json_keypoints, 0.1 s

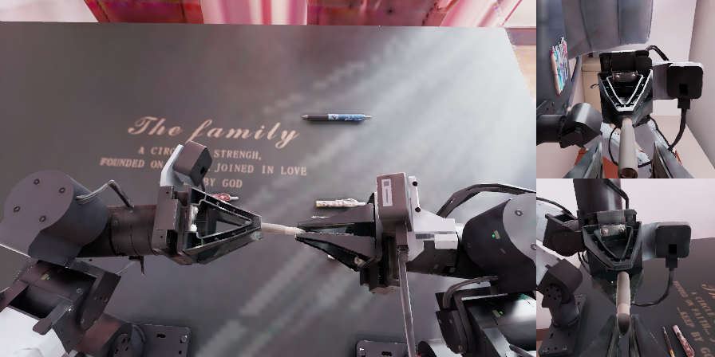R 146 -39 226, 6 100 0, 100 -6 -6, 9. L 149 27 226, 9 -100 0, 1 0 100, 32. Camera 59 -11 557, 41 6 -91, 7 -100 -3
{"right": {"points": [138.6, -159.0, 225.6, 131.3, -38.3, 226.8, 160.4, -40.1, 225.0]}, "left": {"points": [138.9, 146.4, 225.9, 149.7, 26.8, 251.4, 149.2, 26.9, 199.7]}}

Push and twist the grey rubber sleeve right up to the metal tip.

{"right": {"points": [133.9, -154.9, 229.9, 126.8, -34.7, 229.8, 146.8, -35.2, 229.3]}, "left": {"points": [135.1, 151.3, 230.9, 138.6, 31.3, 256.8, 138.0, 31.4, 204.4]}}
